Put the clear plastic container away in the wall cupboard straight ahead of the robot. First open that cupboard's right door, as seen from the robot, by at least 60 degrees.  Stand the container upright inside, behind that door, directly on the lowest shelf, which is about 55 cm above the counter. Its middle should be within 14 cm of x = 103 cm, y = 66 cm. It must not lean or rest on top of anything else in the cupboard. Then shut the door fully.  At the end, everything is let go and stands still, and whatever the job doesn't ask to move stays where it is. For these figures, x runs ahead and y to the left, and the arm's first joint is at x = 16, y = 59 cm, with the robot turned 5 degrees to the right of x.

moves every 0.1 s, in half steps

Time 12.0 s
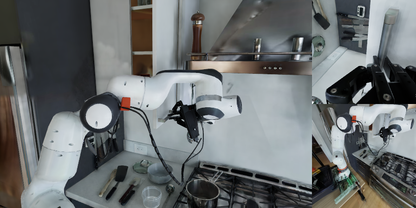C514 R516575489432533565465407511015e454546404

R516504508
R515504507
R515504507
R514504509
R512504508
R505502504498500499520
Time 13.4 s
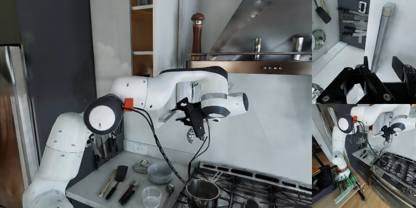C514 R524572485434534567461408509049e458549404

R583552426495492490500
R553602442497490482500
R527638456499488477500
R491664463500486468500
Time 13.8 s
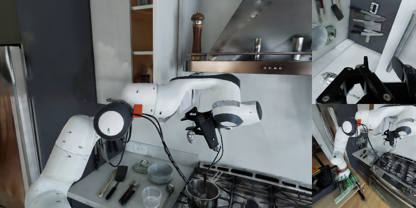C514 R534585479436539566451413505049e464553404

R471674467501488465500
R445674467504490461500
R425666465505490459500
R407656457507492460500
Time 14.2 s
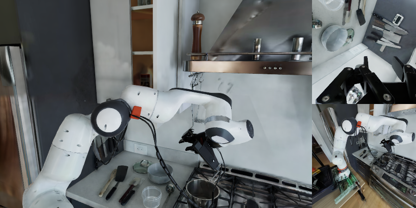C514 R532612478442550564433425499049e460551406

R395650453509492459500
R388646451511492459500
R382648449512490458500
R378648449510490457495
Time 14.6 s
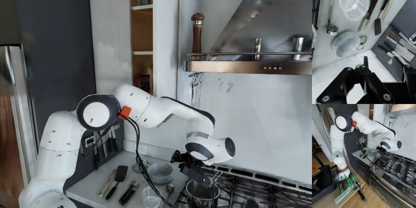C514 R524633476451558566420441493049e451545404

R375646453511488455495
R373642463511488455495
R375636472513488454500
R376628487515490454500
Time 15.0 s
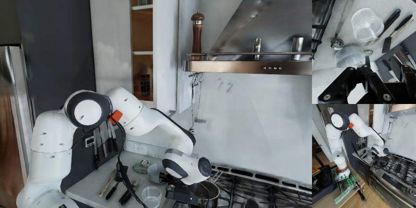C514 R509659472464565567407466484043e444541400

R378624494514490452500
R386604507513490454500
R393586518512490458500
R412556526509490465500
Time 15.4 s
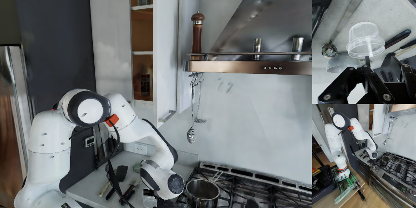C514 R494676476477567571403489478043e441540403

R427536529507492471500
R450516526505494478500
R461506523504496482500
R472500516502496488500
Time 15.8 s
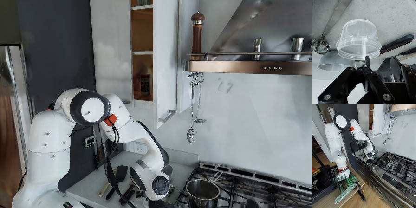C514 R488680481483567572403502475043e439540405

R475498511501496492500
R479496506500498494500
R482494503
R485494499
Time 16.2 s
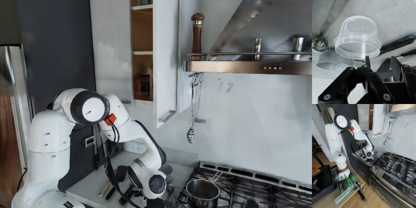C514 R486681483484568572403505475043e438540406

R486494498
R487494496
R487492494
R487494494
R487494494
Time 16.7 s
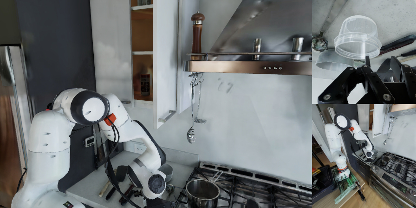C514 R486681483485568572403505475043e438540406

R487492496
R489492496
R492492498
R497494497
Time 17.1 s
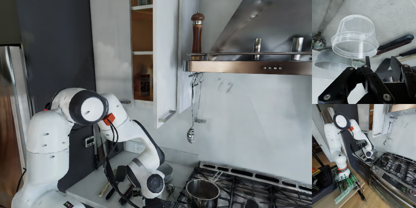C514 R484680483484568572403505474043e437540405

R499496497
hold
hold
hold
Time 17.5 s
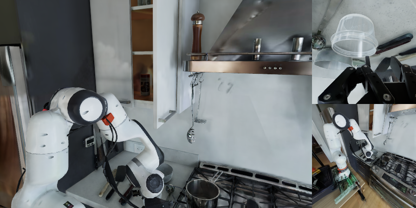C514 R484679483485568572403505474043e437540404

R504502501
R504502501
R504502501
R504502501
R504502501
R504502501
R504502501
R504502501
R504502501
R504502501
R504502501
R501510511
R497516522
R491534541500500500494
R483548560500498500494
R479558563500498500494
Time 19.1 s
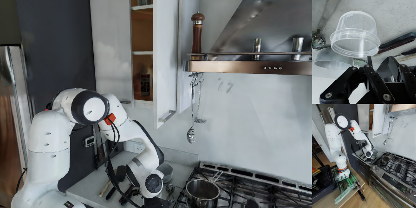C514 R483682487485567573403505475037e437541407

R480562561
R486558548
R493550540
R496540530
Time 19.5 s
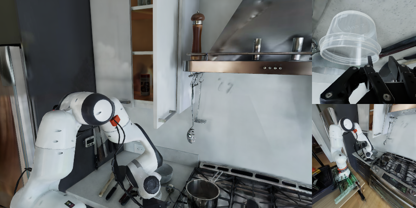C514 R481689493485568572403505475035e439545416

R498532525
R495524522
R494520519
R492516516
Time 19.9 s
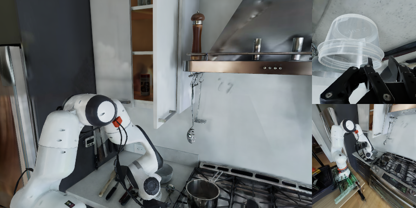C514 R482692495485568572403505475035e440547419

R492514516
R493510515e496510520
R494508513e494508517
R492506510
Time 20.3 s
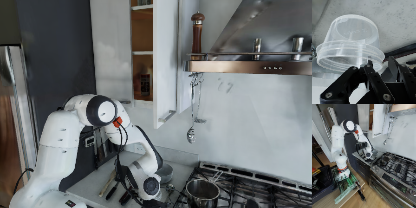C514 R481693495485568571403506475035e440548420

R494504511
R495502509
R498502506
R499502504
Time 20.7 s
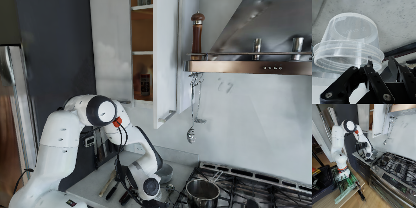C514 R481693497485567572403505475035e440548421

hold
hold
hold
hold
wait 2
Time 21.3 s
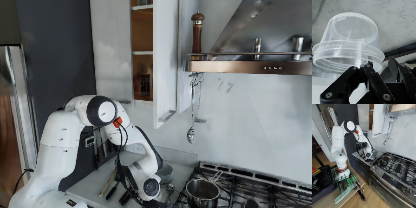C514 R481693497485567572403505474035e440549422

R501498498500500500465
R501498498500500500465
R501498498500500500468
R500498500500500500479
